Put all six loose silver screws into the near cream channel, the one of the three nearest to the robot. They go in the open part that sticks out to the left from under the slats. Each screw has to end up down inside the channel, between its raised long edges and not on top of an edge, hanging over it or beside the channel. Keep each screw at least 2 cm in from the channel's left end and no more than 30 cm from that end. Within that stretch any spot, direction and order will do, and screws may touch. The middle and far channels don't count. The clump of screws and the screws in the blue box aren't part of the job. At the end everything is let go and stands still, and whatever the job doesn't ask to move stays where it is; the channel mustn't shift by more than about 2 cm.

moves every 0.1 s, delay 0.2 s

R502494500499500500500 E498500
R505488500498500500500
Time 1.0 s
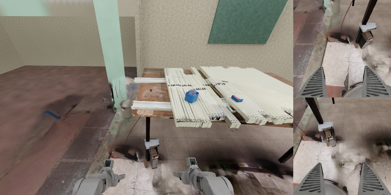C533 R563715342497587549600503500119e554608225 L450718340500587549600499501119e439608224 E500533

R509480501497499500491
R511476502496499499491
R513471502495499499488
R513468503495499499492
R516463503494499499486
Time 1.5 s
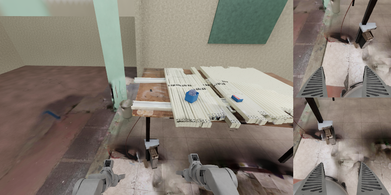C533 R565707341497590544600503501107e557609227 L450718340500587549600499501119e439608224 E500533

R517461501497499500491
R515475503495499499500
R522468500492499497490e586490534
R528455498489498496490e588482544
R533442497487498496484e625456550
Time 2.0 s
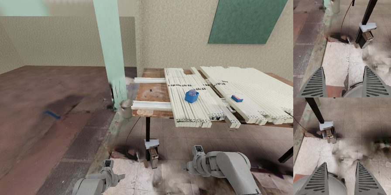C533 R568695342495592539600504502088e570609234 L450718340500587549600499501119e439608224 E500533

R540431496486498496490e652421560
R553423491483499494484e657393567
R569421482479502492490e645376569
R585420477476506490485e625367567
R597419477476509489491e601366560
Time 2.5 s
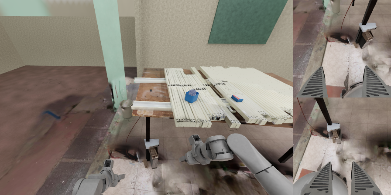C533 R561681347488593535599508514059e597600246 L450718340500587549600499501119e439608224 E500533

R602418484479512489486e576374548
R594416498485513490491e552388536
R573421507490511493487e532409527
R552426513493507496493e519424522
R537433516496504498490e510439519
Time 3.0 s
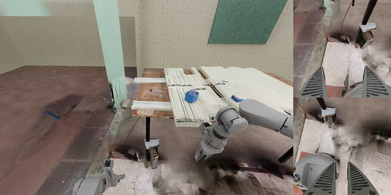C533 R580661337497600509599502514034e625566267 L450718340500587549600499501119e439608224 E500533

R527440518498502499494e505449517
R518451520500501499493e502462514
R509462521502500500500
R503482510
R502494503
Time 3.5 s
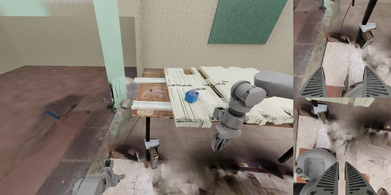C533 R593640339500600499600500509018e629544274 L450718340500587549600499501119e439608224 E500533

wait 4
B505501502
B509503504
B514504505
B518506505
B520506506
B521507506
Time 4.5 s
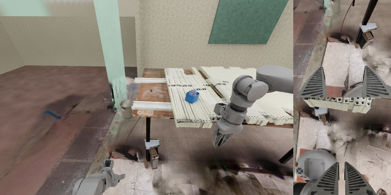C533 R594636346500600500599500511017e630541281 L450716342500587549600499502119e441607226 E500533

B522507506
B522507506
B522507505
B522507505
B522507505
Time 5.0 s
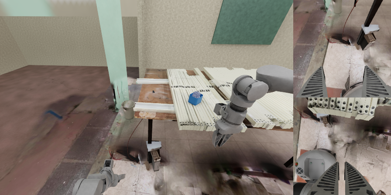C533 R591636347500600500600500508017e626541281 L447717346501587549600499500119e436608231 E500533

B522507506
B522507506
B521507506
B521507506
B521507505
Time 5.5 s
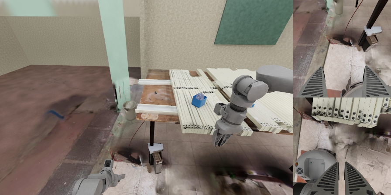C532 R591634348500600500600500510017e626539283 L447715346500587549600499501119e437606231 E500533

B521507505
B522507505
B522507506
B522507506
B522507506
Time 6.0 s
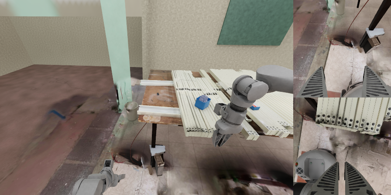C534 R593638345500600500600500510017e629543280 L450719343500587549600499501119e439610228 E500533

B522507506
B522507505
B521507505
B521507505
B521507506
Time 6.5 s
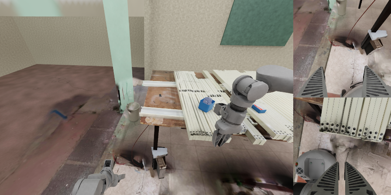C533 R591637348500600500599500510017e627542283 L448718345500587549600499502119e438609229 E500533

B522506506
B522506506
B522506506
B522507505
B522507505
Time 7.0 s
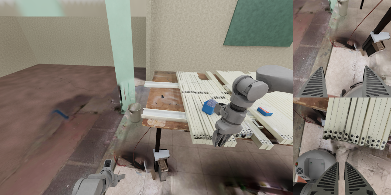C533 R587636346500600500599500510017e623541281 L443717344500587549600499501119e434607228 E500533

B522507505
B522507505
B522507506
B521507506
B521507506
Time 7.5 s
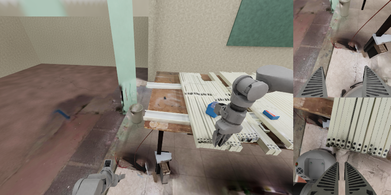C533 R592636346500600500600500509017e627541280 L448717345501587549600499500119e437608229 E500533

B521507506
B521507506
B522507505
B522507505
B522507505
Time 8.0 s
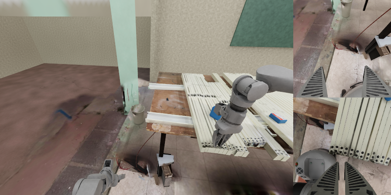C533 R593637346500600500599500511017e629542281 L450718342500587549600499502119e440609227 E500533

B522506506
B522506506
B522506506
B522507505
B522507505
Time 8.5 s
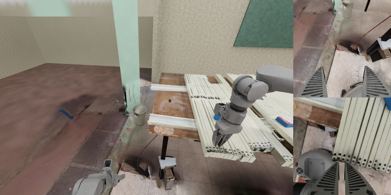C533 R591637349500600500600500509017e626542283 L447718348501587549600499500119e436609232 E500533

B522507506
B522507506
B521507506
B521507506
B521507505
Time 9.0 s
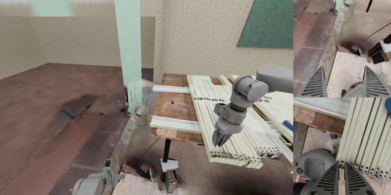C533 R593639345500600500599500510017e629544280 L450720343500587549600499501119e440611227 E500533

B522507505
B522506505
B522506506
B522506506
B522507506
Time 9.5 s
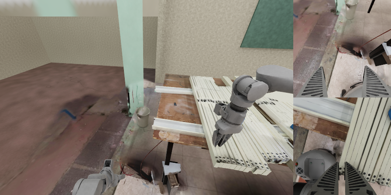C532 R592633348500600500600500510017e627538283 L448714346500587549600499501119e438605230 E500533

B522507505
B522507505
B522507505
B522507506
B522507506
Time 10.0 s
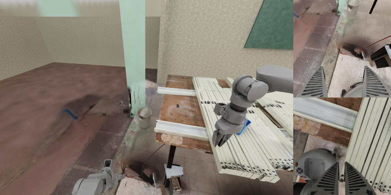C532 R594630350500600500600500510017e629535285 L450711349500587549600499501119e440602233 E500533

B522507506
B521506506
B521506505
B521506505
B522507506
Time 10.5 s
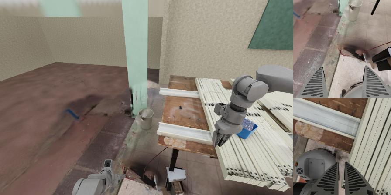C533 R590636349500600500600500509017e625541283 L446717347500587549600499501119e436608232 E500533

B522507506
B522507506
B522507506
B522506505
B522506505
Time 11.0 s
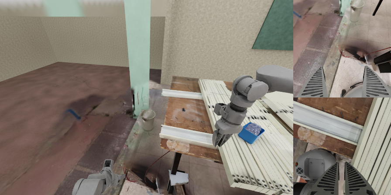C532 R592635347500600500600500510017e627540282 L448715346500587549600499501119e438606230 E500533

B522506505
B522507506
B522507506
B522507506
B522507505
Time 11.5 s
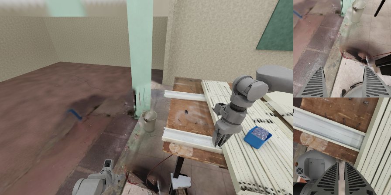C534 R593639348500600500599500511017e630544283 L449720344500587549600499502119e441611228 E500533

B522506505
B522506505
B521506506
B521507506
B521507506
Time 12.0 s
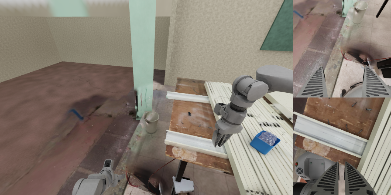C533 R590639348500600500600500509017e625544282 L446720346500587549600499501119e436611230 E500533

B522507506
B522506506
B522506505
B522506505
B522506505
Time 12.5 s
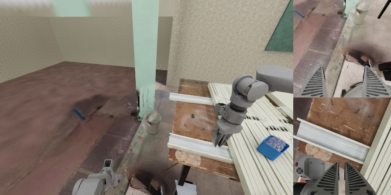C533 R593635348500600500599500511017e629540283 L449716344500587549600499502119e440607228 E500533

B522507506
B522507506
B522507506
B522507506
B522506505
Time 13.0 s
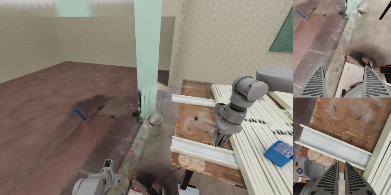C533 R592637347500600500599500510017e628542282 L448717345500587549600499502119e439608229 E500533

B522506505
B522506505
B522506506
B522507506
B522507506
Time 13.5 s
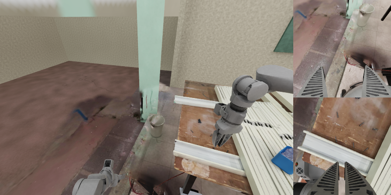C533 R593638350500600500600500510017e628543285 L449719348500587549600499501119e439609232 E500533

B517505504
B512504502
B507502501
hold
hold
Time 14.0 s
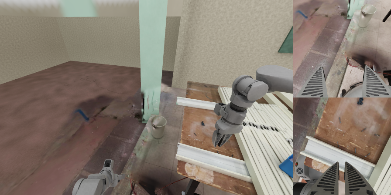C533 R593636346500600500600500509017e628541280 L449717344500587549600499501119e438607228 E500533

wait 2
R499502506
R498503512
R495508526499497500500
R493511538499495500500e476496539
R490514548500494500500e466498547
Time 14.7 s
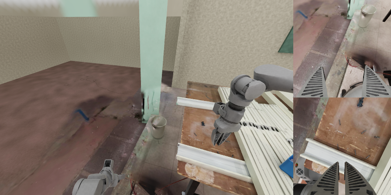C533 R593636349500600500600500510017e625541284 L449717344500587549600499501119e438607228 E500533

R490509558501494500500
R487512557500494500500
R485519548498494500500
R486519547499494500500
R487518550501494500500e417512536
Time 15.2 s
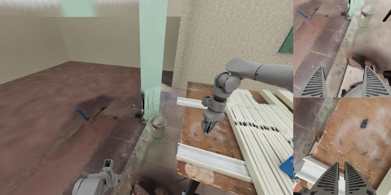C533 R590644373500600500598500518017e606542305 L449717344500587549600499501119e438607228 E500533

R488527537500494500500e421524524
R488534526500494500500e429536513
R489533515500494500500e445536504
R488535501498495501500e466531497
R493531492497497501500
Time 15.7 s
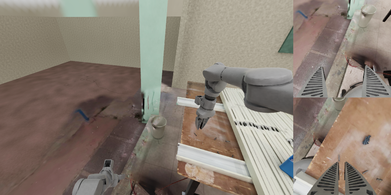C533 R589652390501600502597498524017e581548316 L449717344500587549600499501119e438607228 E500533

R495519494497499501500e500510496
R497508499e507502498
R500504500e509500498
R501503500e509500499
R501503500e509500499
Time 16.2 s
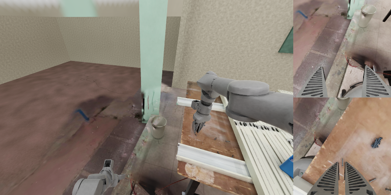C533 R586660389500600501596499528017e571556315 L449717344500587549600499501119e438607228 E500533

R500502501e509499499
Re509499499
Re509499499
Re509499499
R501505500500500500500
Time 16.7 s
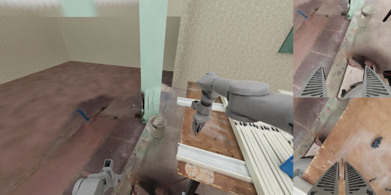C533 R586661389501600501596499528017e571556315 L449717344500587549600499501119e438607228 E500533

R502509500
R502510499
R501509499
R500507500
R499505500
